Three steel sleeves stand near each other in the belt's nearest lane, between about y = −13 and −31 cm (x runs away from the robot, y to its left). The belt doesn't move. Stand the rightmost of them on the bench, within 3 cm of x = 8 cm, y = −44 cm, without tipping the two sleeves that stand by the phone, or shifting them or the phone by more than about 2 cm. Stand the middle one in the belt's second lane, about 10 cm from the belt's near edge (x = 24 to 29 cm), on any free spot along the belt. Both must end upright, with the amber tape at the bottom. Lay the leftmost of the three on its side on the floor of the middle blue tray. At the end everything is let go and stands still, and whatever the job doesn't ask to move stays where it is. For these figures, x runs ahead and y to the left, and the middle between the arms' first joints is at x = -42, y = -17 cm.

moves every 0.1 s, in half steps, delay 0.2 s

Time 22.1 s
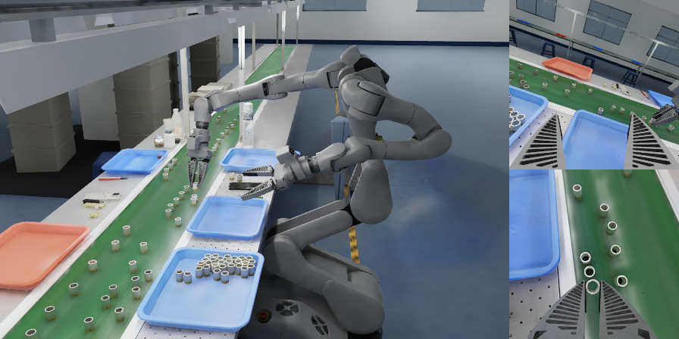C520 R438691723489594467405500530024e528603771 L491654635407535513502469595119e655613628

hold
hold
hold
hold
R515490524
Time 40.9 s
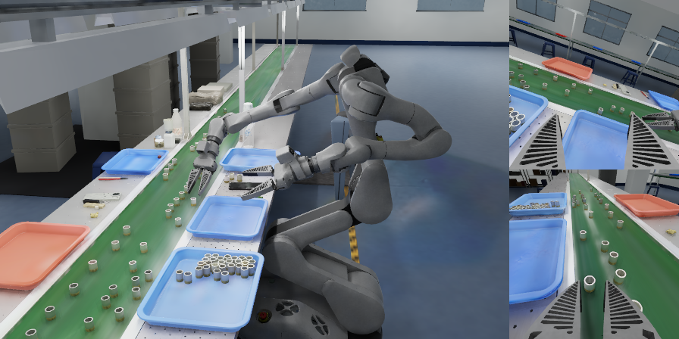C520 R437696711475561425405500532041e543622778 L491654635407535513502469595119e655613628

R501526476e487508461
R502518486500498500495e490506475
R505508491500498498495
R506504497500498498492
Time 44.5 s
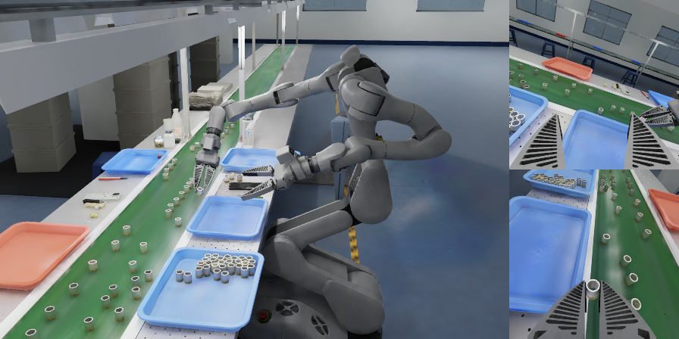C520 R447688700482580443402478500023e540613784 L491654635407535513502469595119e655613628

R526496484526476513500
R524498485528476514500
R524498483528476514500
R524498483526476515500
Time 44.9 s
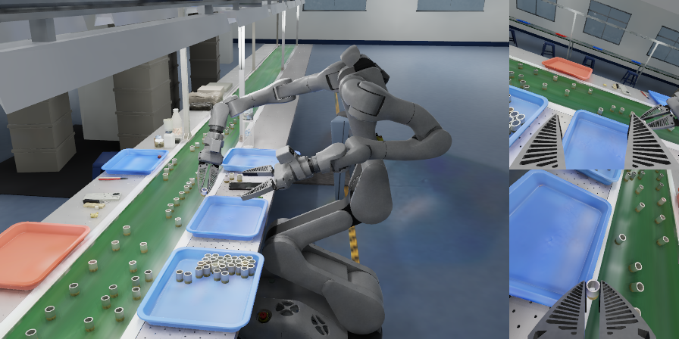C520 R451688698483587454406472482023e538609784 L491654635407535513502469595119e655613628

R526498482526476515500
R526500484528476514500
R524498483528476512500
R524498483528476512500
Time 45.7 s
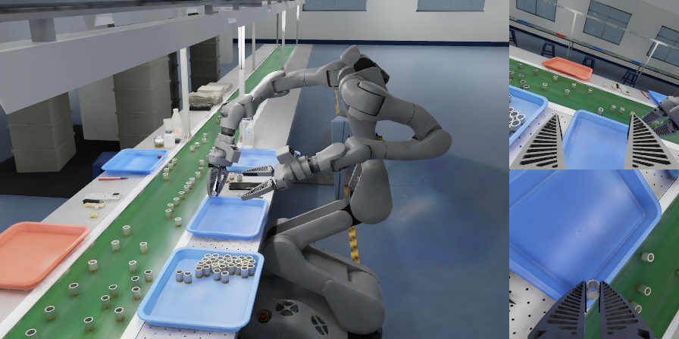C520 R461688693475595484425470441023e529599777 L491654635407535513502469595119e655613628

R524500481526476515500e468450458
R522500481526476515500e467444452
R515494480529474516500
R516500482529474516500
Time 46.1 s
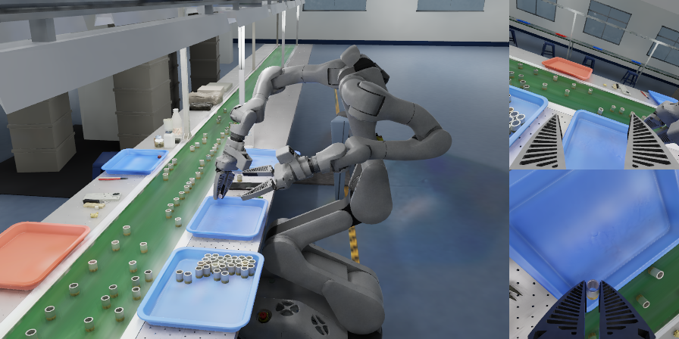C520 R466689690466594499440478423023e523592768 L491654635407535513502469595119e655613628

R520510483526476515500
R512518488526476515500e478456428
R505524493528474514500e481454422
R491516491527476516500
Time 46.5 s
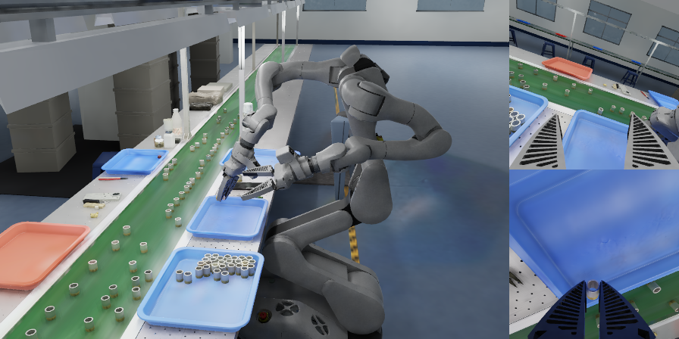C520 R470693688457590511456490411023e519586756 L491654635407535513502469595119e655613628

R493520493520482513500
R497522496516486510500
R500514500511492505500e499484462
R502514500506496501500e498484470
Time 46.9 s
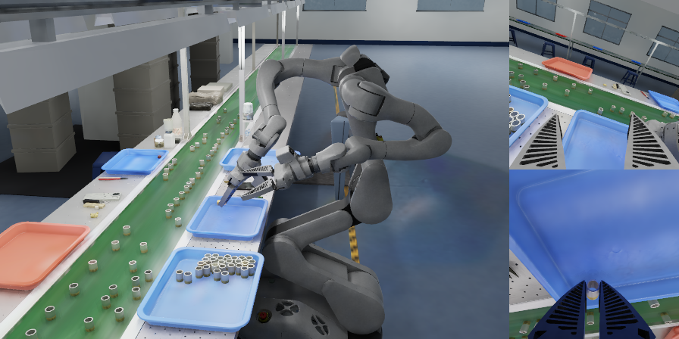C520 R469696687448584516467498406023e518583747 L491654635407535513502469595119e655613628

R492508497
R494512503
R499514504
R503518504
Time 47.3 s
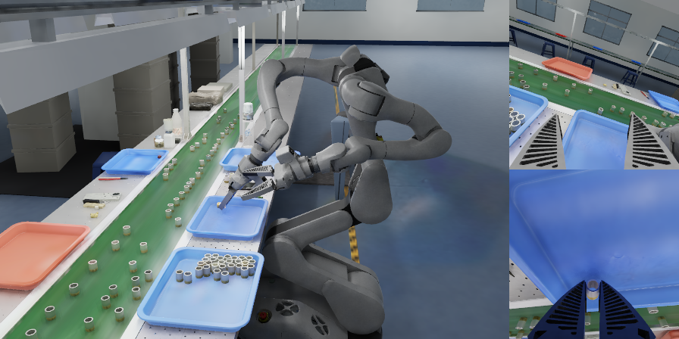C520 R469698687447583517469500405023e518582742 L491654635407535513502469595119e655613628

R503518504502498500500
R501514504e501498490
R500508502502498502519e501496490
R496500503502500502520
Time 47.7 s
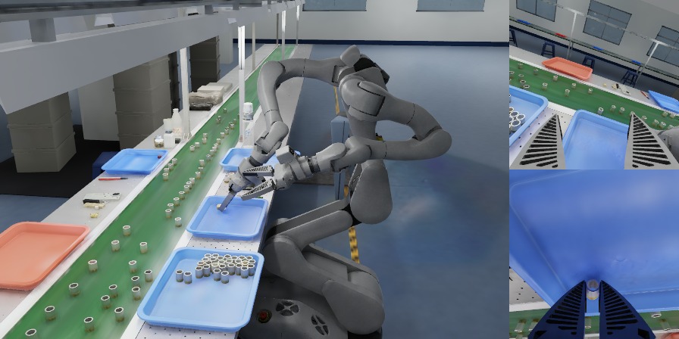C520 R470701687448584517469500405023e518583742 L491654635407535513502469595119e655613628

R496500503500500502513
R497502505
R498502502
hold
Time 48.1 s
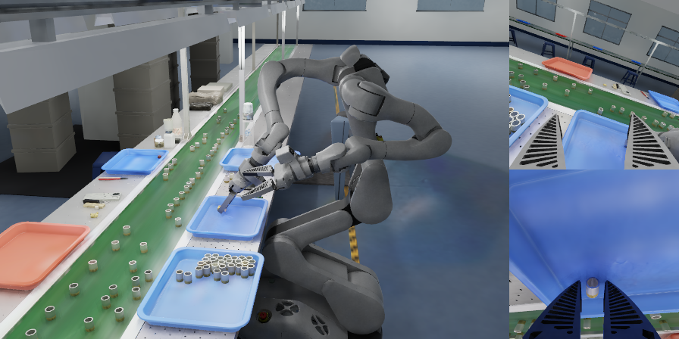C520 R469700687447583517469500405041e518582741 L491654635407535513502469595119e655613628

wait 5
R502478502
R504456499
R503430495
R506418497
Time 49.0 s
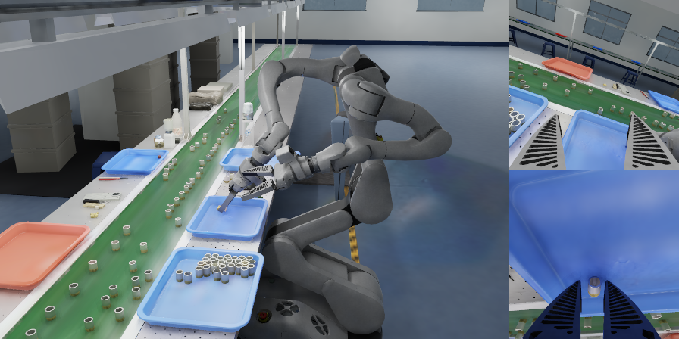C520 R470697687447583517470500405041e518579742 L491654635407535513502469595119e655613628

R506420497
R505428495e503432495
R502458498e503452492
R495478493
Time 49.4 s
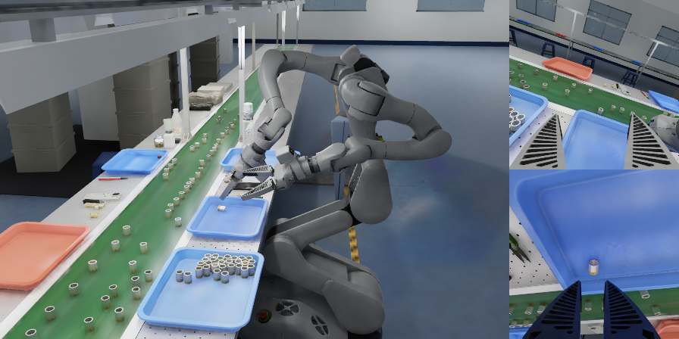C520 R472684687448583518469501405041e517570743 L491654635407535513502469595119e655613628

R499492496
R501496496
R499496496
R499496496
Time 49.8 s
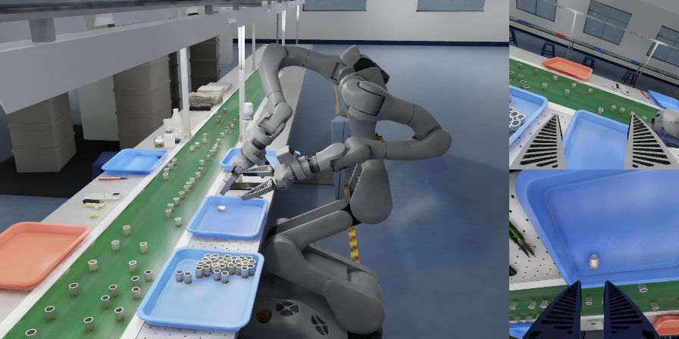C520 R472681687447583518469501405041e518566742 L491654635407535513502469595119e655613628

R499496496
hold
hold
hold
hold
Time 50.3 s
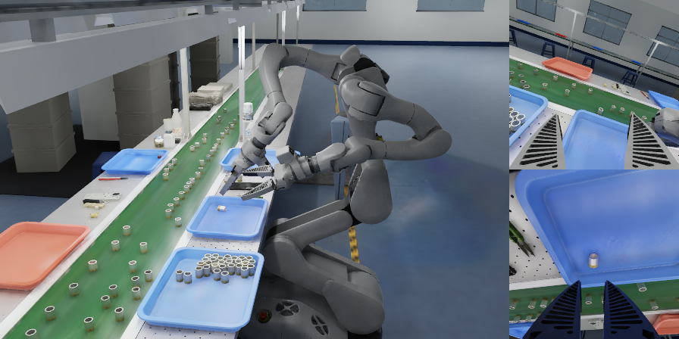C520 R471681687447583517469500405041e518566742 L491654635407535513502469595119e655613628

hold
hold
hold
hold
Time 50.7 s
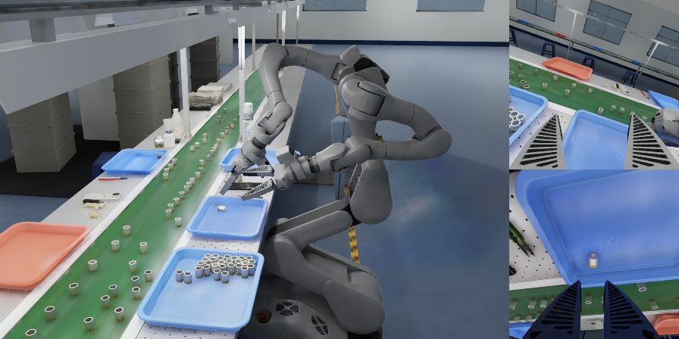C520 R471681687447583517469500405041e518566742 L491654635407535513502469595119e655613628

hold
hold
hold
hold
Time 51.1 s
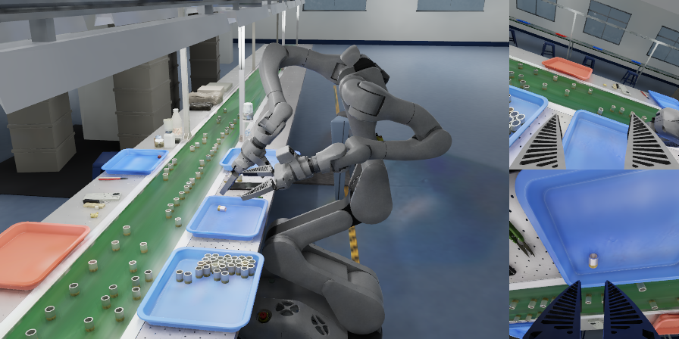C520 R472681686447583517469500405041e518566742 L491654635407535513502469595119e655613628

hold
hold
hold
hold
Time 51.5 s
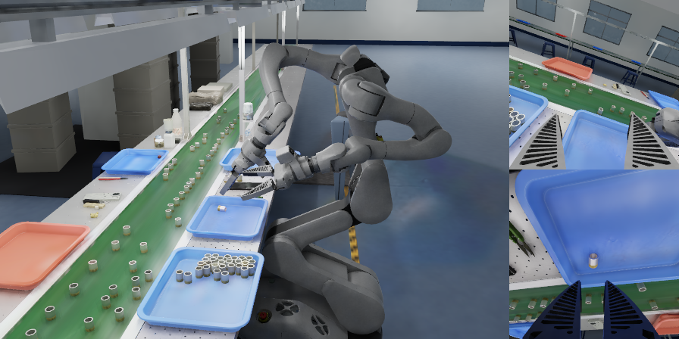C520 R472681686447583517469500405041e518566742 L491654635407535513502469595119e655613628

done
